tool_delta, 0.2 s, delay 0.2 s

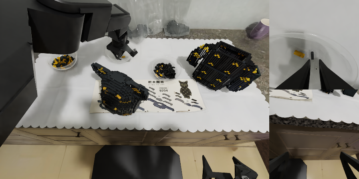R 311 503 -4, 13 52 85, 98 -17 -5, 99. L -85 476 482, -10 99 6, -55 -1 -83, 16. Base. Camera 502, 1 87 50, 100 -1 0

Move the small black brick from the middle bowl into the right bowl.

R500500500500500500500 L504497497501502499501 B500500500
